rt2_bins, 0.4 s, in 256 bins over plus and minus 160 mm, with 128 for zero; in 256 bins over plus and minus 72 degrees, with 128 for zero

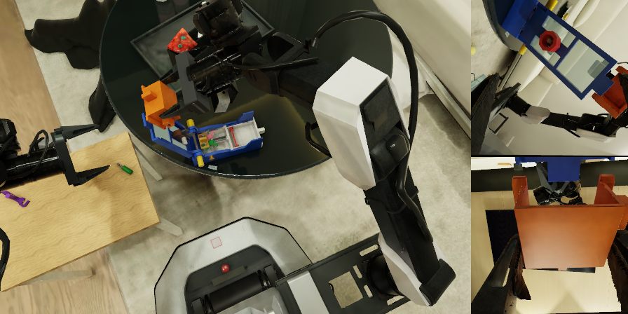R 470 -16 282, 14 91 -39, -99 17 2, 60. L 485 150 157, 10 -92 -38, 55 -27 79, 100. Camera 157 -33 742, 31 -13 -94, -39 -92 0

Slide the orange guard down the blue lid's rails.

0 128 143 123 130 127 130 135 128 128 128 128 128 128 0
